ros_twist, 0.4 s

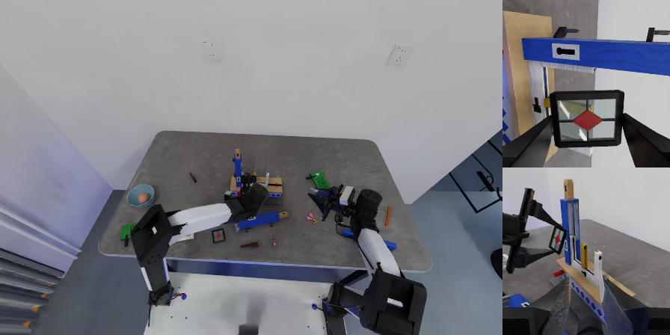R 324 -214 242, 54 83 -13, 84 -55 -4, 24. L 394 22 184, 90 4 -43, 43 5 90, 58. Camera -105 -5 890, 64 3 -77, 5 -100 1

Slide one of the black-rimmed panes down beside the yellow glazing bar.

right_twist: {linear: {x: 0.000, y: 0.000, z: 0.000}, angular: {x: 0.00, y: 0.00, z: 0.00}}
right_gripper: {position: 0.024}
left_twist: {linear: {x: 0.066, y: -0.075, z: 0.023}, angular: {x: 0.07, y: -0.58, z: -0.07}}
left_gripper: {position: 0.017}
